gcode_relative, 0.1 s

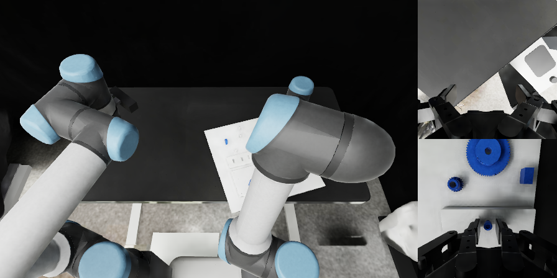R 520 -329 45, 0 0 -100, 28 -96 0, 24. L 326 253 288, -4 2 -100, -66 -75 1, 85. Camera -81 -32 942, 54 1 -84, 0 -100 -1

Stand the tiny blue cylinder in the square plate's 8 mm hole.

T1 G91 G1 X0.0 Y0.0 Z0.0 A0.0 B0.0 C0.0 S21.4
